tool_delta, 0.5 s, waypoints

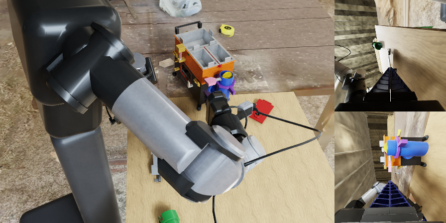R 122 710 760, -15 10 98, 5 99 -9, 0. L -39 846 655, 23 42 -88, -4 91 42, 4. Camera 895, 0 73 69, 100 0 0

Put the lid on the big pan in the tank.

R500500500 L501486499500500501496
